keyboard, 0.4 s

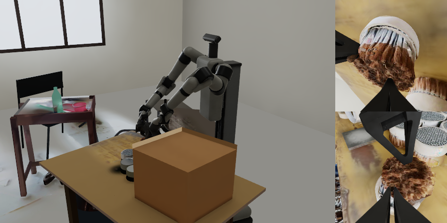R -125 782 1687, 34 38 -86, -93 2 -36, 4. L -124 773 1624, -46 87 17, 49 40 -78, 0. Camera 835, 0 34 94, 100 0 0

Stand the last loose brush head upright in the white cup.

R> f6 s1 x4
